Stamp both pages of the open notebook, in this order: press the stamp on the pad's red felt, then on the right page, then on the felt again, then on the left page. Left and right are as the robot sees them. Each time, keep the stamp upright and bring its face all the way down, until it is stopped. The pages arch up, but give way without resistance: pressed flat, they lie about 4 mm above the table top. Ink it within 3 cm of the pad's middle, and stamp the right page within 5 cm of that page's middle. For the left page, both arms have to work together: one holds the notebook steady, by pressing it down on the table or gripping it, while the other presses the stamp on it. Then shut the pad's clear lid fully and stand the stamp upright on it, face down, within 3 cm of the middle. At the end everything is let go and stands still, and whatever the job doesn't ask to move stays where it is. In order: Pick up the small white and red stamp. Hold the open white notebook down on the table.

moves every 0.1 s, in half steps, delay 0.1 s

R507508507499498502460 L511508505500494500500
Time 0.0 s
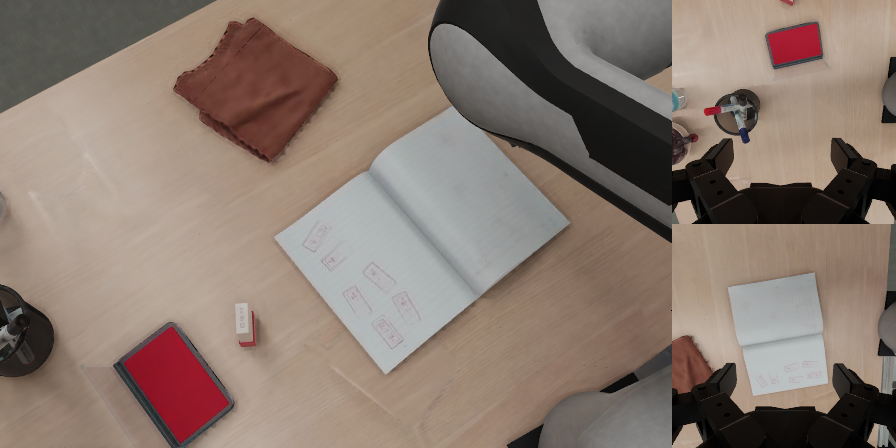C570 R537661338502600497548496412085e590574235 L427658280497600498545500411085e482575175

R514516514498496503460 L522516510500490500500
R526532530492492509460 L544532520500476500500
R537548542488486514460 L563546528501464498500
R551566556483480518460 L582566539501450498500
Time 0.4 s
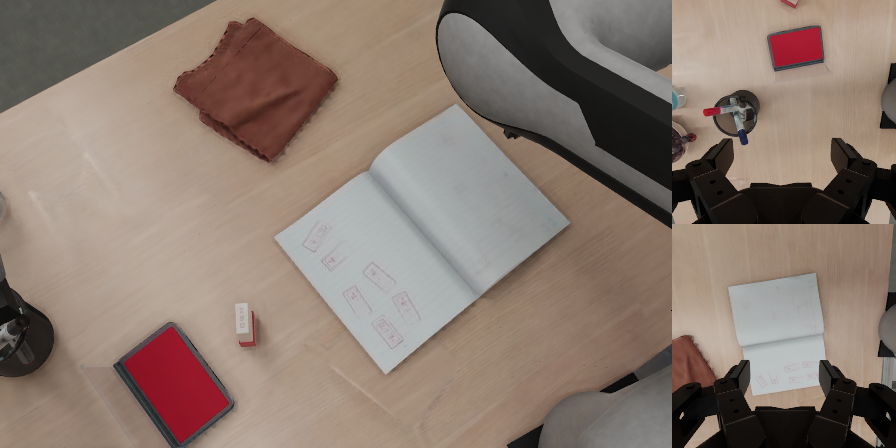C570 R538662340500600496550496413056e590573237 L430659281497600498550500413085e482575175

R557580565481476521460 L594576544501440498500
R561586570478474526460 L600584548501430498500
R561588575475472529468 L603586548501424498500
R559586581473470530478 L602588549501418498500
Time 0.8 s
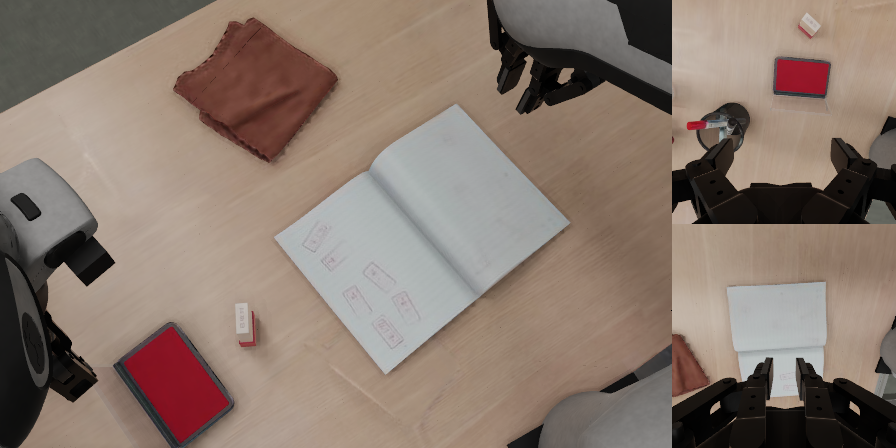C570 R547672347491599487559495420017e589569248 L443668287498600499572501431085e484574178

R558584585473468530488 L600586548499416497500
R557586587474468528500 L599588547501416496500
R556588586472466527500 L597590549501418496500
R555586583472466527500 L590598546501424496500
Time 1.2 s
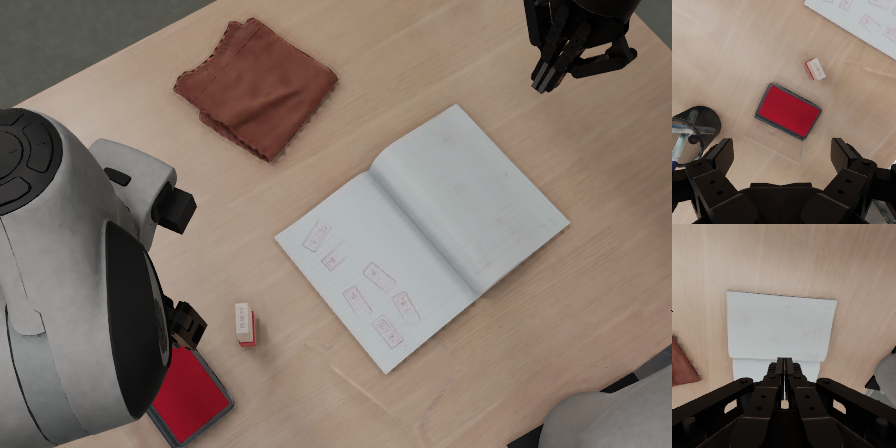C570 R557683357478594474571497429001e583567269 L458678294498600499593501464085e485572186

R553584582472468524499 L585606543499428497500
R548576576475470522499 L572616536498440496500
R545570569478474519499 L563624532499448494500
R535556555482480517499 L545620526497464493500
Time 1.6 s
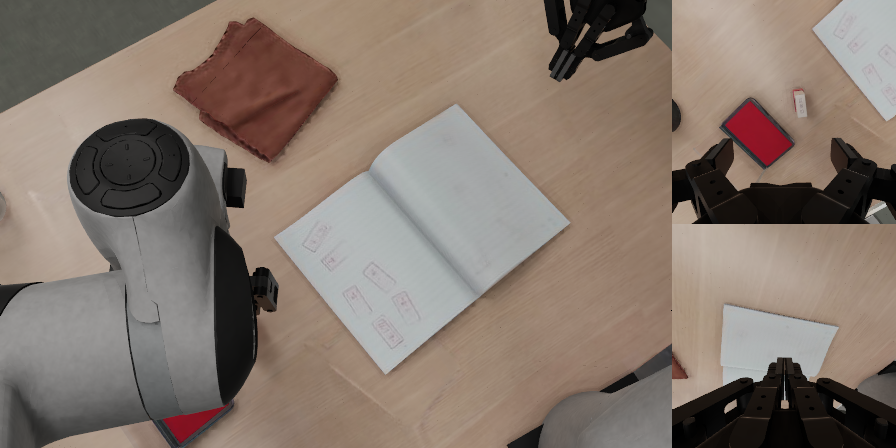C570 R564694367472587460580498440001e573571292 L470691300498600500600502495085e483569197

R529542543487484513499 L533614520497476493500
R517526528491490510499 L518594512497486493500
R508512517494494508499 L510576509499490494500
R502502508496496507499 L506552506498494496500
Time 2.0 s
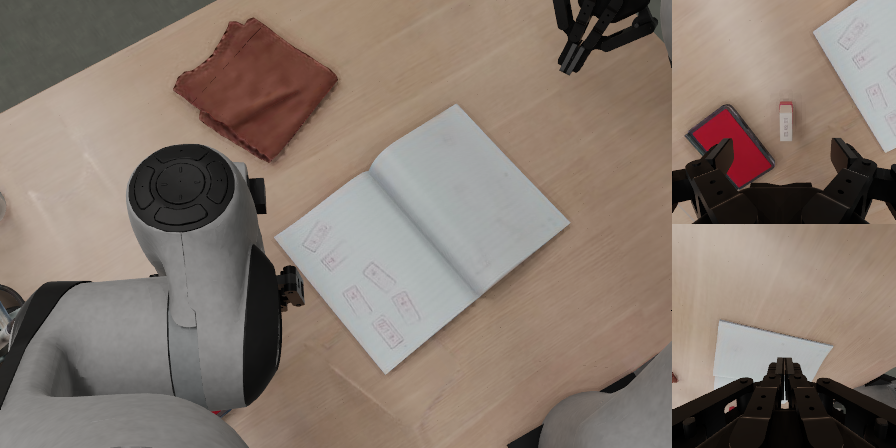C570 R569700372471583453584499446001e568577306 L475705302499600500600501507085e478567212

R499498504497498505499 L505532503
R499498502497498505499 L503518502
L504510505
L504508505
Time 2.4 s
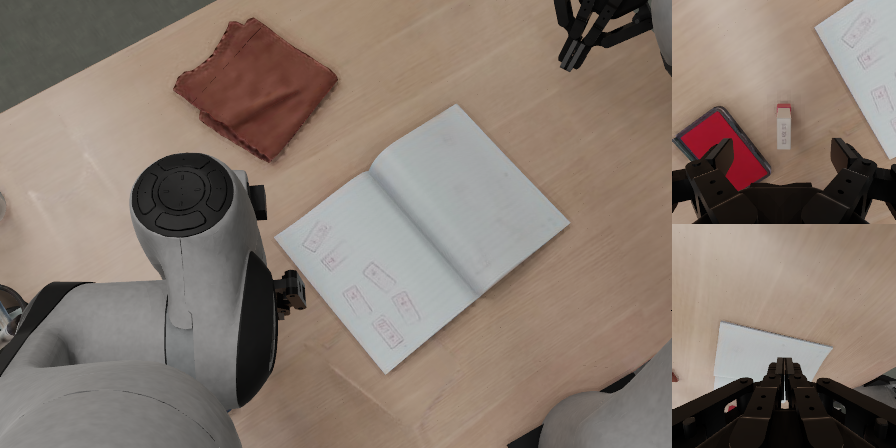C570 R569700373471583452585499447001e568578307 L475709302500600499600500508085e475567217

L501508506
L501508506
L501508506
L501508506
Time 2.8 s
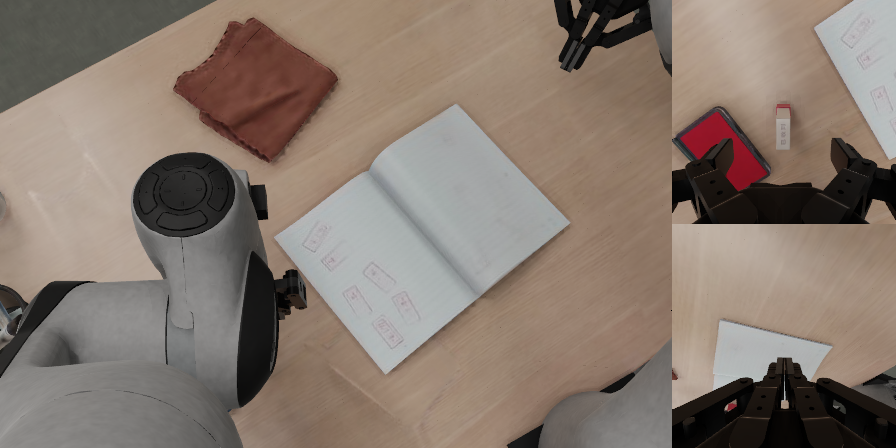C570 R569700373471582451585499447001e568578308 L475709302500600499600500507085e475567217

L502508504
L502508504
L503508502
L502506501
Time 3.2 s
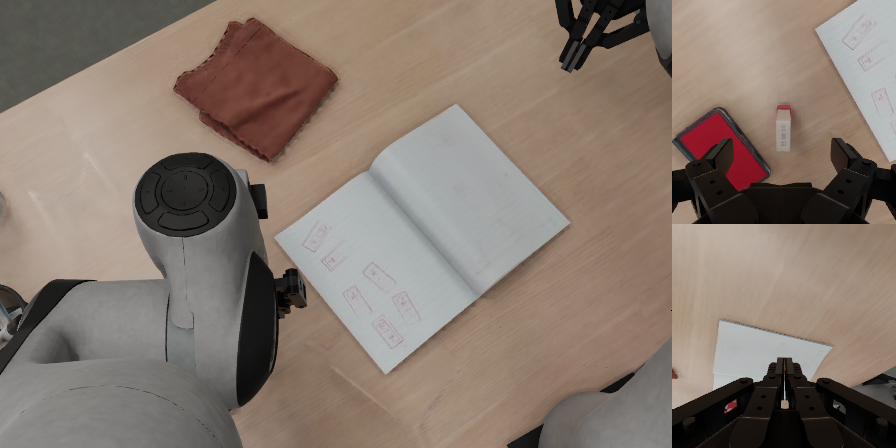C570 R569701373470582451585500447001e567578309 L475710303500600499600500508085e475567218

L502506501
L502504501
L502504501
L502504501
L502504501
L502504501
L502504501
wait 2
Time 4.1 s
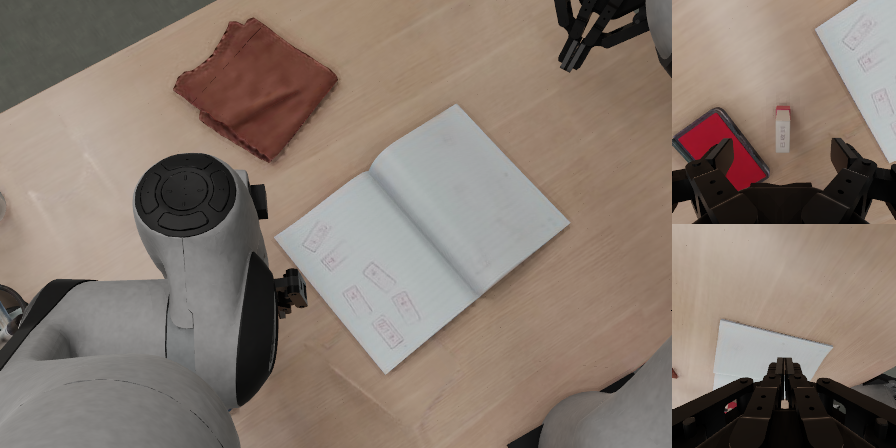C570 R569701373470582451585500447001e567579309 L475710303500600499600500509085e474567219

hold
hold
hold
hold
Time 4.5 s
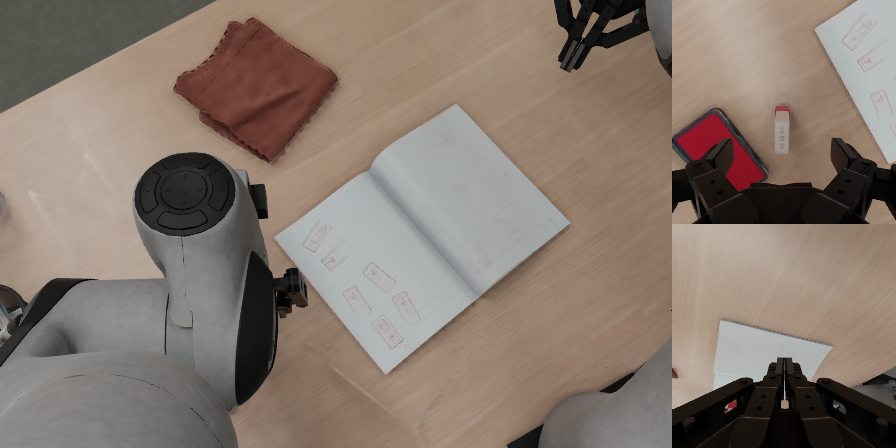C570 R569701373470582451585500447001e567579309 L475711303501600499600499509085e474567219

L497514501500502500460
L496530499500504500460
L497550498500502500460
L499564494499500497460
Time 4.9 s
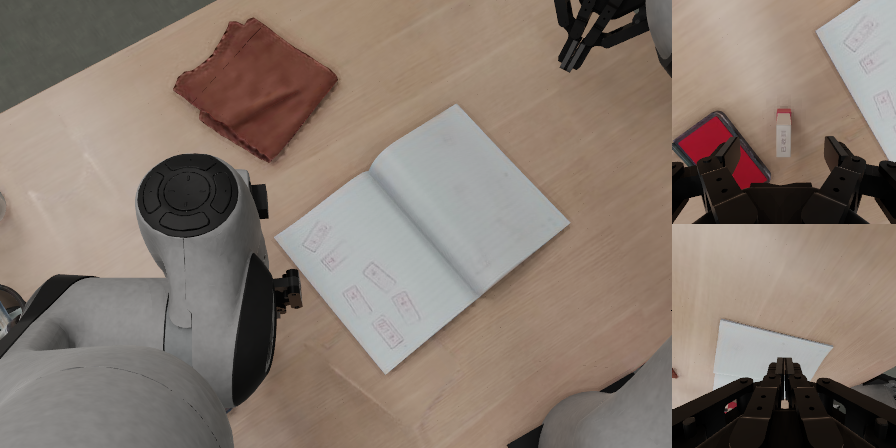C570 R569701373470582451585500447001e567579309 L475712303499600500600501507069e472568221

L503560492498500496460
L506550492499500494460
L504532493498498496460
L499518497499498497461
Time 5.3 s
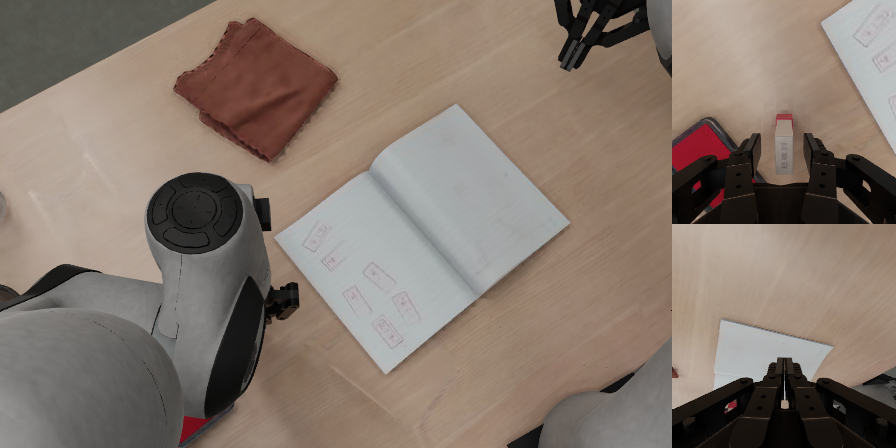C570 R569700373470582451585500447001e568578309 L475719303500600500600500507034e465569229

L497508498498498499470
L493502500500500500479
L491502499500500500486
L492502497500500500486
